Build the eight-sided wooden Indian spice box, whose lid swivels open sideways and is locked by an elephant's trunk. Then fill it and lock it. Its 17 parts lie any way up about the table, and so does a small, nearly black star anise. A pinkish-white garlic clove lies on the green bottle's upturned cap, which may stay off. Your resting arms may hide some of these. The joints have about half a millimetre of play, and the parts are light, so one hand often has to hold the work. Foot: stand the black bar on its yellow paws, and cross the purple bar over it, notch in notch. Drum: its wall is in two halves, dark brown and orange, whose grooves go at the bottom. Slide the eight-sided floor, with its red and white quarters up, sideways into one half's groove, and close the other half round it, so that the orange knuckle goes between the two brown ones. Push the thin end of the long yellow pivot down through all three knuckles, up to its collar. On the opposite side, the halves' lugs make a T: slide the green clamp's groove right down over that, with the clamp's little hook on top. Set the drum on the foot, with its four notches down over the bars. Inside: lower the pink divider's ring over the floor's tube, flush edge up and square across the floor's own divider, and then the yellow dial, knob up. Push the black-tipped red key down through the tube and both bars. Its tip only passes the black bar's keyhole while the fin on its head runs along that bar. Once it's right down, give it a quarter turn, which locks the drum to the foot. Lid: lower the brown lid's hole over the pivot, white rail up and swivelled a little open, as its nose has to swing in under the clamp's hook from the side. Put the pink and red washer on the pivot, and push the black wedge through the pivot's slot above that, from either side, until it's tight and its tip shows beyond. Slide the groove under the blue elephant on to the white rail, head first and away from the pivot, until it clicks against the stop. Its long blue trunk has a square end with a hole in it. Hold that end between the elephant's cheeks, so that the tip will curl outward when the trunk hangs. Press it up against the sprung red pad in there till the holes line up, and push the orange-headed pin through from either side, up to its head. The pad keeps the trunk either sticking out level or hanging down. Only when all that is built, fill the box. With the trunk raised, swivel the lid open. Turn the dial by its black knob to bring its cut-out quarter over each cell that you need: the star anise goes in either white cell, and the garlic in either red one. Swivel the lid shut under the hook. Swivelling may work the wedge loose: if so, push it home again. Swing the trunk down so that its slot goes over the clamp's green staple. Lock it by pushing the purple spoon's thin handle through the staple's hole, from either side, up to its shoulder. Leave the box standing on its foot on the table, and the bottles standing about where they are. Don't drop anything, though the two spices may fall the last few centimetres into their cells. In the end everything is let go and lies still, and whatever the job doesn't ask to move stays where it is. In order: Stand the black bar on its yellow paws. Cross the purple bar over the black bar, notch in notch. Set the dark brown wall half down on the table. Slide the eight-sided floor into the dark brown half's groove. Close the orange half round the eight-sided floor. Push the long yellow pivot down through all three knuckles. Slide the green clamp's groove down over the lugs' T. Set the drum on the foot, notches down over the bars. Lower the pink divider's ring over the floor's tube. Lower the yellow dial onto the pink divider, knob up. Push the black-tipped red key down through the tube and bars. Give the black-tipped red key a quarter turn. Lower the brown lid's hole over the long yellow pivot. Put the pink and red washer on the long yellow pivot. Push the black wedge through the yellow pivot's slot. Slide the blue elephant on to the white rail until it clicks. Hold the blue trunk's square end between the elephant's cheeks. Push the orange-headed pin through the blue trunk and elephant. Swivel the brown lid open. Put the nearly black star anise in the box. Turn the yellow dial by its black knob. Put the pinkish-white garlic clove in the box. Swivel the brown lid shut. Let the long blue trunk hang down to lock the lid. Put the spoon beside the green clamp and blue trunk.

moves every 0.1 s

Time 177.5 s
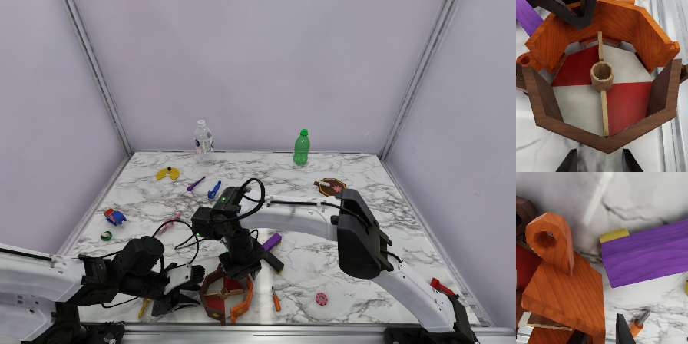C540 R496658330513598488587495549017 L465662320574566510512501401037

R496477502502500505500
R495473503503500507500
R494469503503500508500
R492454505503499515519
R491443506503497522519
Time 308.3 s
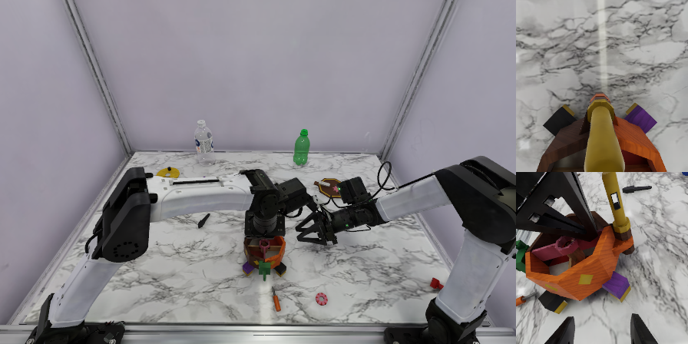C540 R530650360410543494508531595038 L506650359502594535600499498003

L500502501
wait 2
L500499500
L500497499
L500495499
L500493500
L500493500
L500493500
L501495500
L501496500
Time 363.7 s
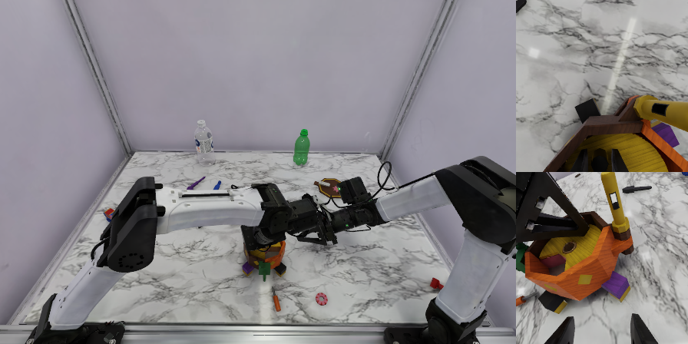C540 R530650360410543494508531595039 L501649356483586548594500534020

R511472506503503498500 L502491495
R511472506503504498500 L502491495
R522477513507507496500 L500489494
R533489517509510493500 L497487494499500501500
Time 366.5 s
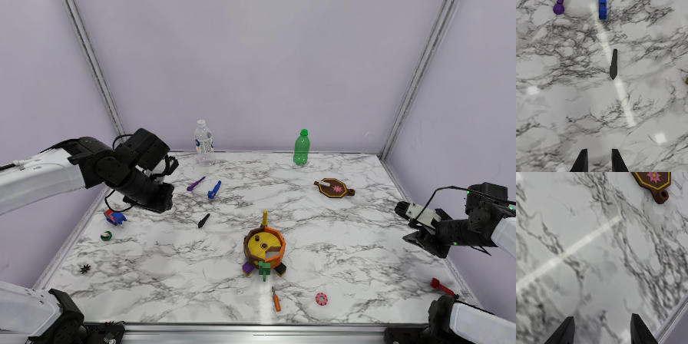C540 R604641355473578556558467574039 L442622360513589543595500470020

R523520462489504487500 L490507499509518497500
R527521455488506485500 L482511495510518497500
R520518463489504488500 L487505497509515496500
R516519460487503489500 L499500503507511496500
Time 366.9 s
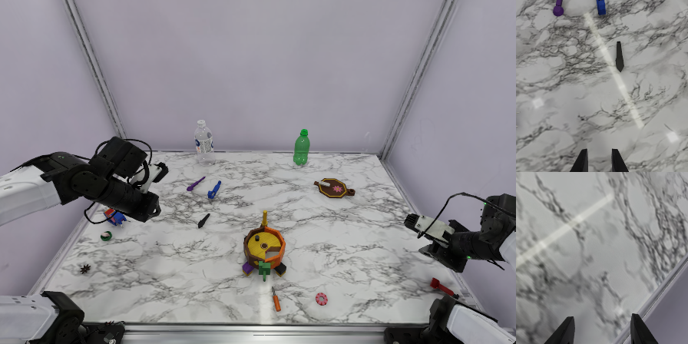C540 R611642346487583555558462572039 L435624357518586547591503459020

R514520459486502490500 L508501506504508496500
R514522456485504490500 L509505506502506497500
R512520459486503491500 L508506505501504496500
R506517468488501494500 L507506505501503496500
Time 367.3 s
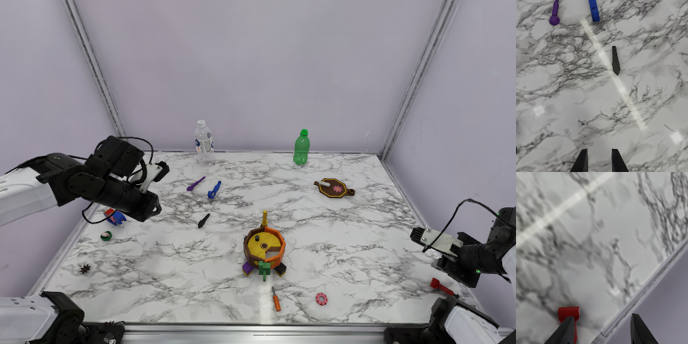C540 R616645337499587549557460572039 L436623358521585548589503454020

R504518473488501497500 L506505505501502497500
R502520476488501498500 L504503504
R501519478490501498500 L502500503
R501517480491501498500
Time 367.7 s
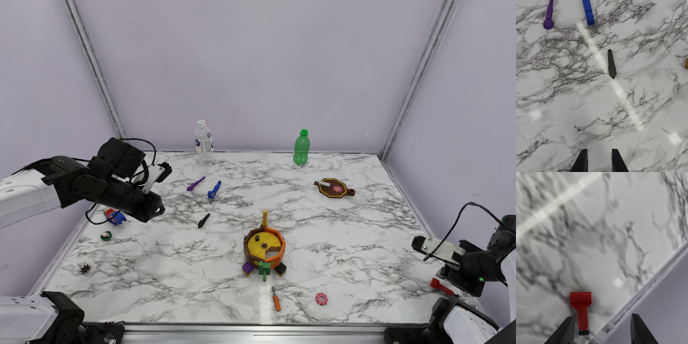C540 R617648333503590544557462573039 L437624359524584548588501453020

R501515481491501498500
R501515482491501498500
R501515482492501498500
R501515482492502499500
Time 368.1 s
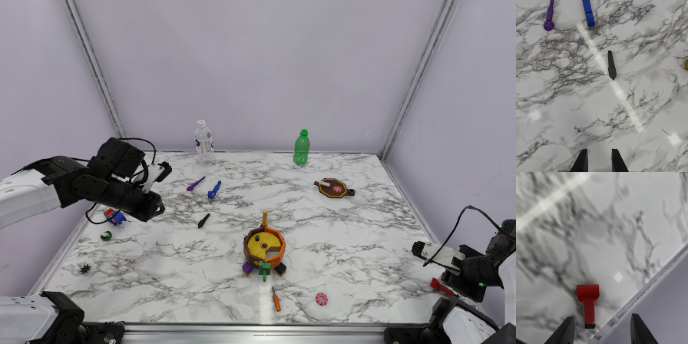C540 R618650330506591542556462574039 L437624359524584548588501453020

R501513485493502499500
R500511488493501500500
R499510490494500501500
R498509490494500501500
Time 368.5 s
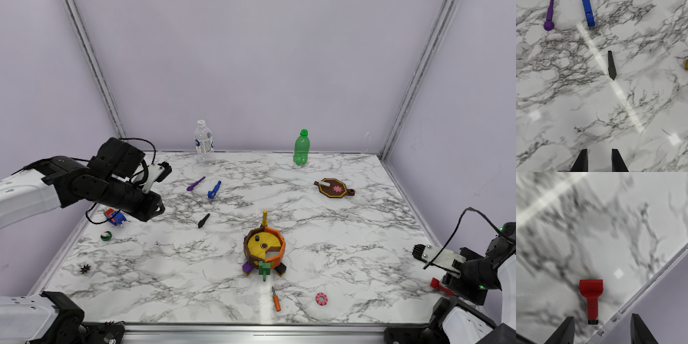C540 R619651329507591540556463574039 L437624359524584548588501453020

R498509491494501501500
R498509491494501502500
R498508492495501502500
R498506494496500502500
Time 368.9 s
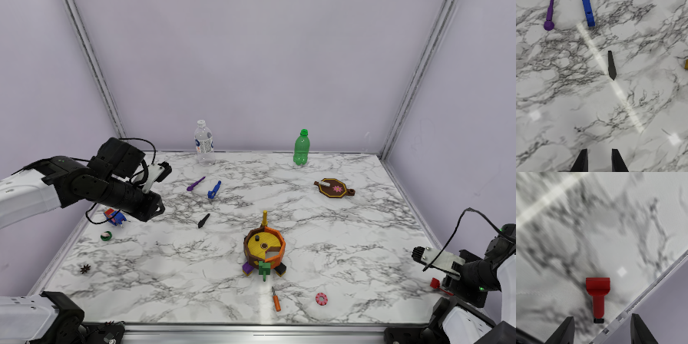C540 R619652328507593537556466575039 L437624359524584548588501453020

R498504496
R499502498
hold
hold
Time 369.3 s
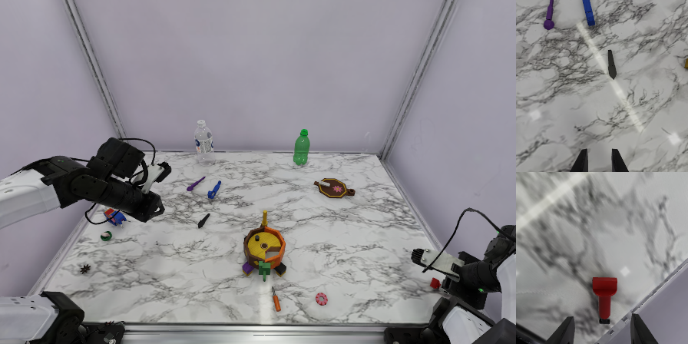C540 R618653327506593535556467576039 L437624359524584548588501453020

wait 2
R500507505502500500500
R499513508
R500517511
R502512513504500499500
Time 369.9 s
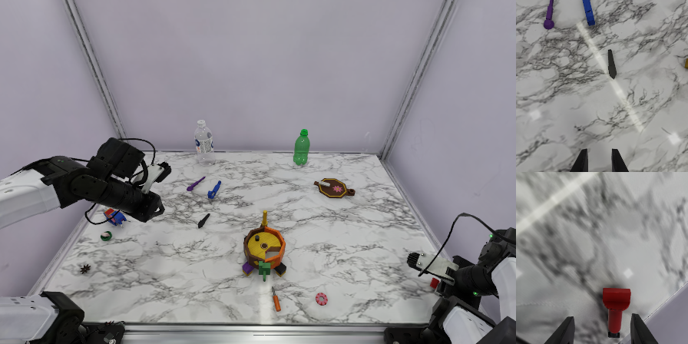C540 R617658327504594534556470577039 L437624359524584548588501453020

R506508514505501497500
R507505514505502497500
R506504513504501497500
R506504512504501498500
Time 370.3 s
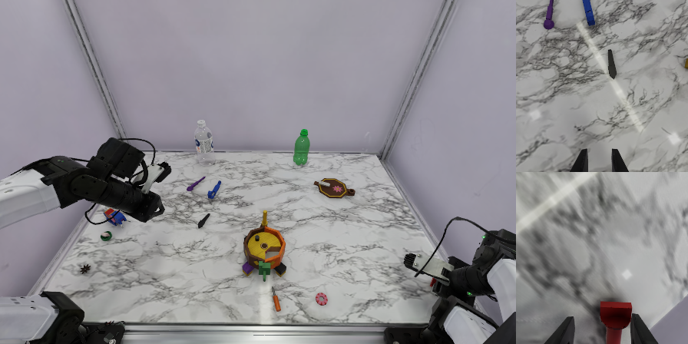C540 R617661328504594535556469577039 L437624359524584548588501453020

R506505511504502498500
R505506510503502498500
R503505508502502499500
R501503505
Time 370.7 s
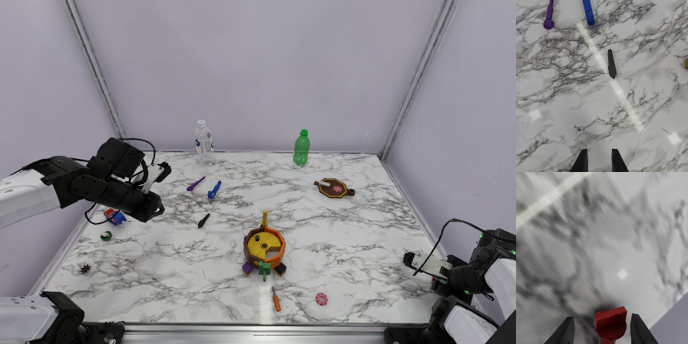C540 R619662331506593537555466576039 L437624359524584548588501453020

R500502502
hold
R500500502
R500499503
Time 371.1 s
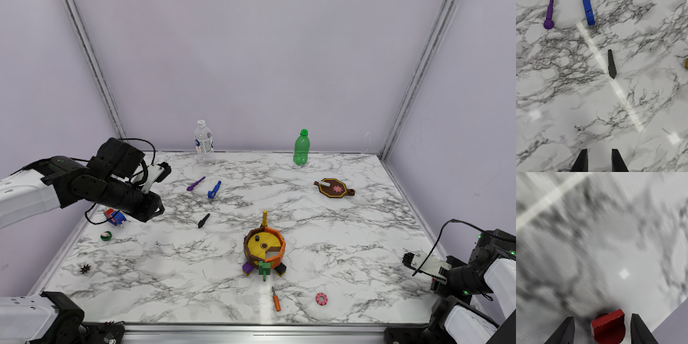C540 R618663331506593537556467576039 L437624359524584548588501453020

R501499503
R501499503
R502499502
R501499502
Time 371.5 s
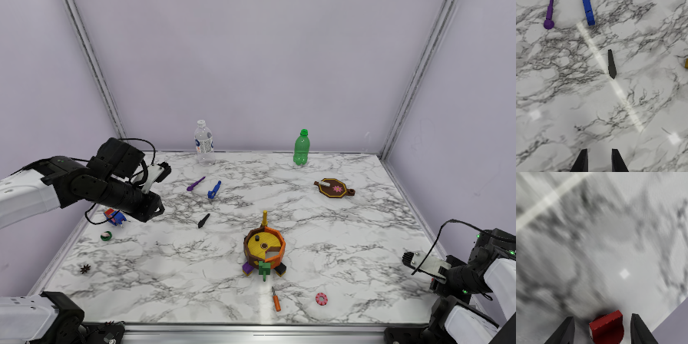C540 R618663331506593537557466575039 L437624359524584548588501453020

R501499502
hold
R500500501501499500476
R500500500500499500476
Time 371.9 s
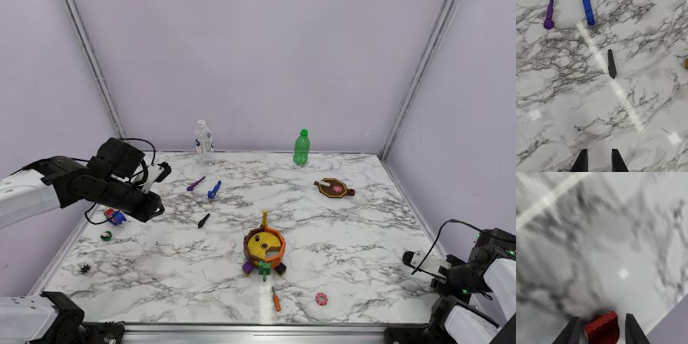C540 R619663331507592538557466575028 L437624359524584548588501453020

R500500500500499500484
R499500500500499500491
R499500500500499500491
R500500500500499500491
hold
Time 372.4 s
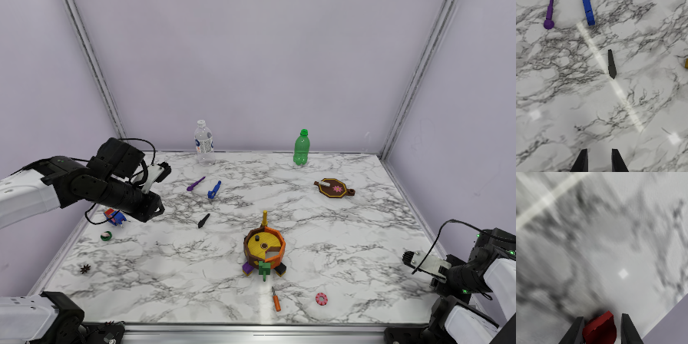C540 R619663331507592538556465575024 L437624359524584548588501453020

hold
hold
hold
R496485503501500502490 L501482501500500500508
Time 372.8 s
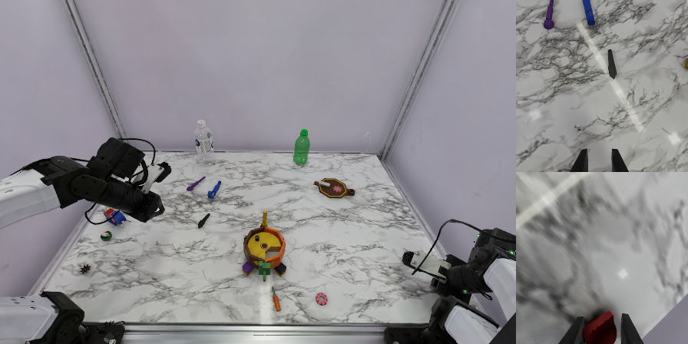C540 R619663331507592538556465575024 L437624359524585548588501453021

R494471507501500504490 L501465501500500500508
R485464517501500508490 L506457505503504502506
R479460528503500511490 L512457509506507504500
R472466531502501515490 L514470508506510507500
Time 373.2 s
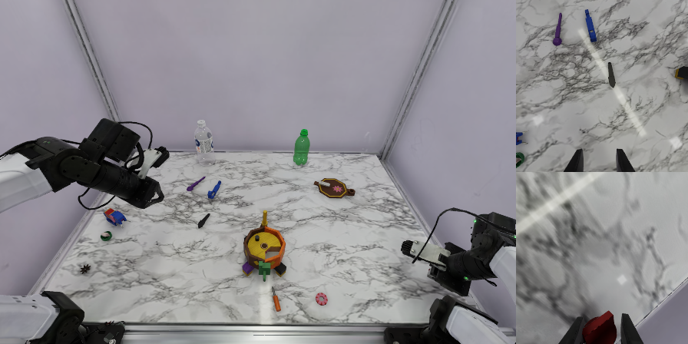C540 R614655336500593538554468578024 L438613361525583551587504452027

R468472528500504518490 L517482508507512509500
R467472528499505518490 L520485509510513509500
R465471529499505517490 L521486511512514509500
R462472528498505517490 L524484515514514508500
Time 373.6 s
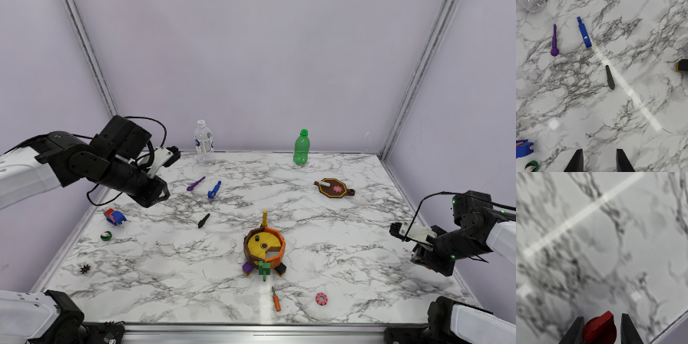C540 R604650344486593534556479580024 L443612362523583551580514442027

R460473526497506517490 L527481518516514508500
R460473524496506516490 L529480519516513507500
R458474521495506515490 L530478518517513506500
R456475519494506515490 L530478518517513506500
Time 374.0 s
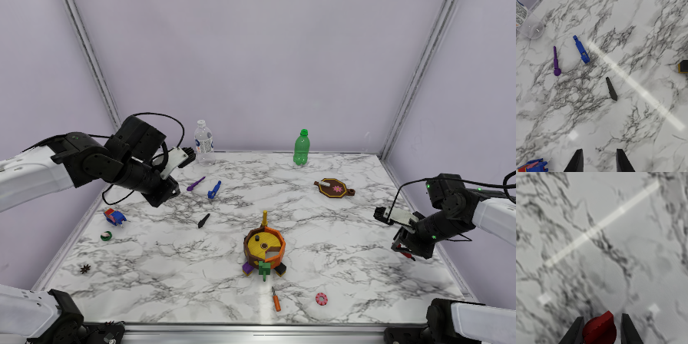C540 R592646350474593527558492581024 L449611364523579556570527434027

R455475517494505514490 L531477517518513506500
R453476514492505514490 L533477516518513506500
R452477512491505513490 L534477516518513506500
R452478510491505512490 L534476515518512505500
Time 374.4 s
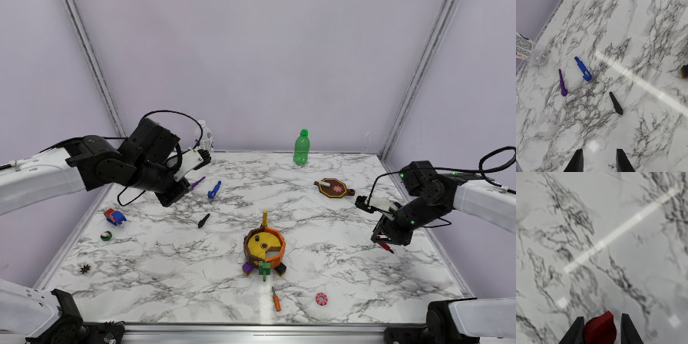C540 R579642353465592519557505582024 L457610366524574562558540429027

R451479506490505511490 L535476514518512505500
R451480503490505511490 L536475512519512505500
R451480501489505510490 L537475510519512505500
R451481498489505509490 L537474509519511505500
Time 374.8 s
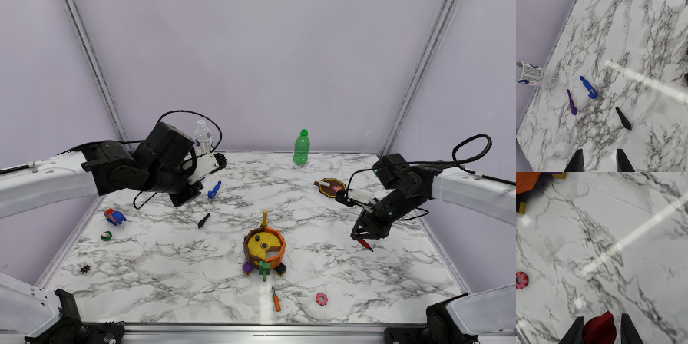C540 R564640354459591509557518581024 L465609368527569568545553429027

R450481496488504508490 L538474507519511505500
R451482494488504508490 L538474507519510504500
R451482491488504507490 L539473504519510504500
R452483489488504506490 L539473503519510504500
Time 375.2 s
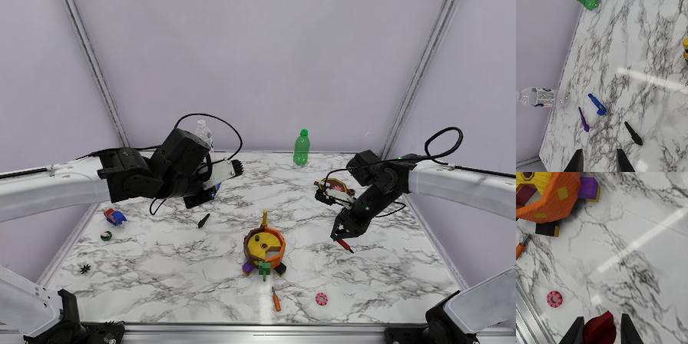C540 R550639351456590498555529578024 L474607367529562573532565432027

R452483487488504505490 L539472501519510504500
R453484484487504504490 L540472499519510504500
R454485482487504503490 L540472497520509504500
R455486480487504503490 L541472495519509503500
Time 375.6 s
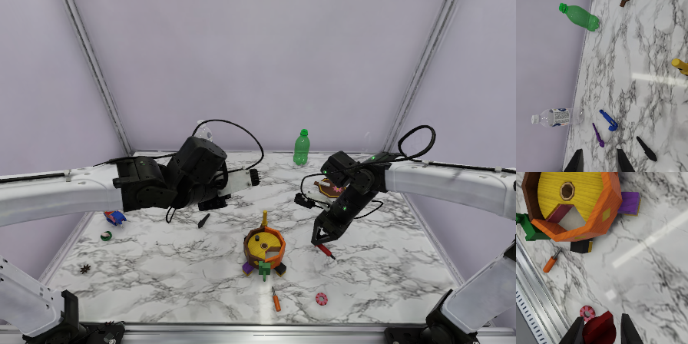C540 R537638346455589488555538575024 L484605365533554577519576438027

R456486477487503502490 L542472491520509503500
R457487475487503502490 L544470488521509504500
R464487479489503502490 L540471489520507502500
R476487487492504502490 L540471485520507502500
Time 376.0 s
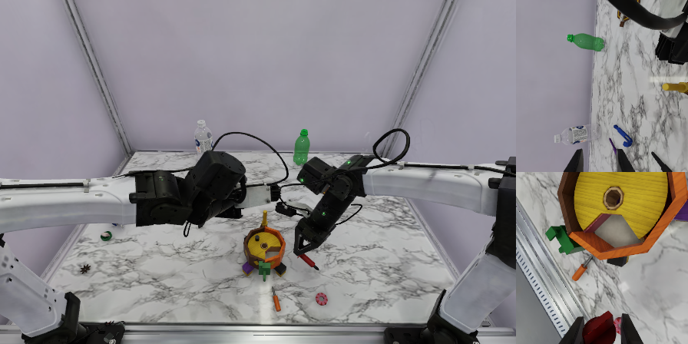C540 R526639338457587478555545571024 L495603360538545581506586449027

R487486495495504502490 L540471482520507502500
R492485500497504503490 L537472482519506502500
R493485501498503503490 L538473477519506502500
R494486501499502503490 L537473474519505502500
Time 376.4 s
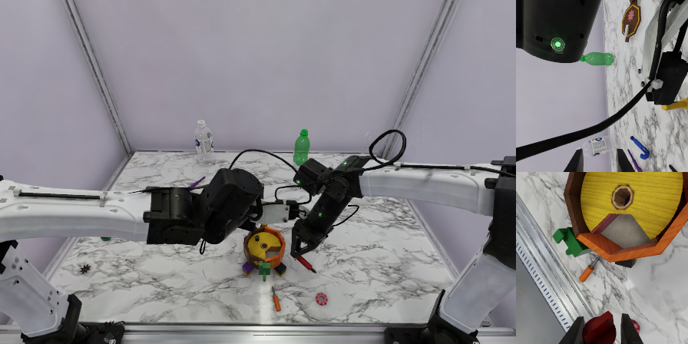C540 R524638337457587477556546568024 L504602353543536583495593463027

R494486501499502503490 L536473472519505501500
R495488501 L535475468518504501500
R497492500 L533477467518503501500
R499496499 L532478464518503501500
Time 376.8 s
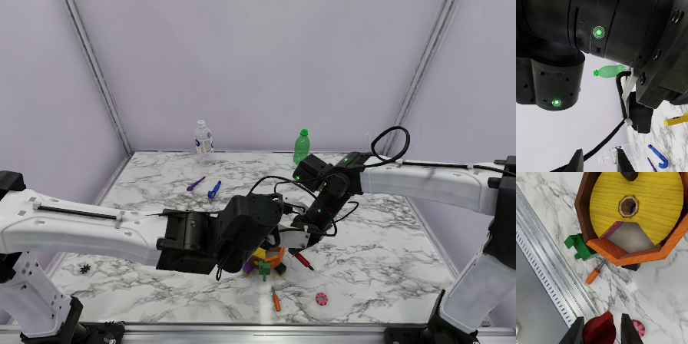C540 R523636338455586476556548567024 L514601343547526585486597479028

R500498499 L524479474514501499500
L522484473513501499500
L521488471512500498500
L524494465513500499500
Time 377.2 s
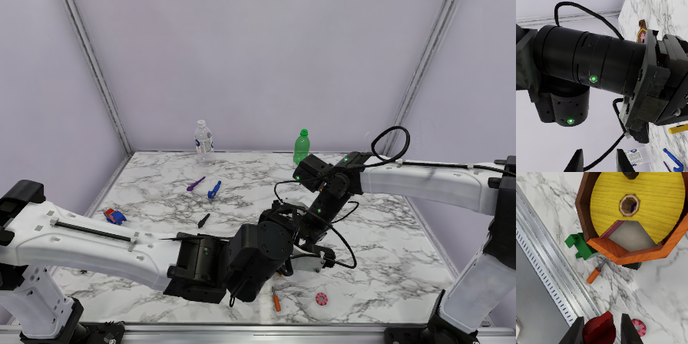C540 R523636337455586476557549567024 L520601334549517586481598491028

L520496471510500498500
L517504472508501498500
L514509477507500497500
L513519476507499498500
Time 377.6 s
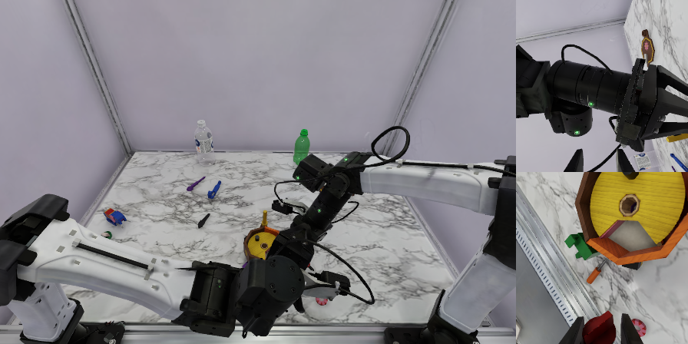C540 R523636337455586476557549567024 L525604326551511586480598499028

L511521479506499500500
L508530482504500500500
L504531488503499498500
L503537491502499497500
